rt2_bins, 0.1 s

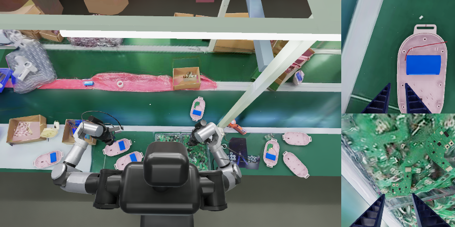R 297 -173 59, 6 17 -98, -95 32 0, 47. L 292 347 51, 1 -27 -96, -93 -36 9, 25. Camera 5 -35 1334, 36 0 -93, 1 -100 1

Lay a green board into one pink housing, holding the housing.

0 128 128 127 128 128 128 142 128 128 126 128 128 128 195
